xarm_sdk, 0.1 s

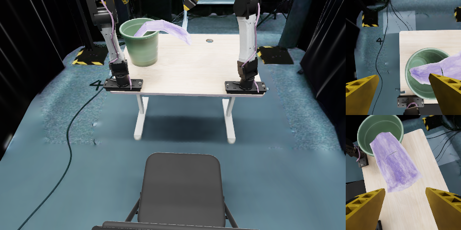R 306 -14 928, 9 53 -84, 96 -27 -7, 78. L 282 357 954, 47 -1 -88, 1 -100 2, 94. Camera -835 -10 1383, 66 5 -75, 6 -100 -2
right.set_servo_cartesian([306.2, -13.8, 927.7, -175.3, -32.4, 71.8])
right.set_gripper_position(700)
left.set_servo_cartesian([282.4, 357.4, 954.3, 179.0, -28.2, 0.8])
left.set_gripper_position(850)

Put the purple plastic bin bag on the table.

right.set_servo_cartesian([297.8, 31.1, 922.5, -176.4, -35.7, 82.7])
right.set_gripper_position(652)
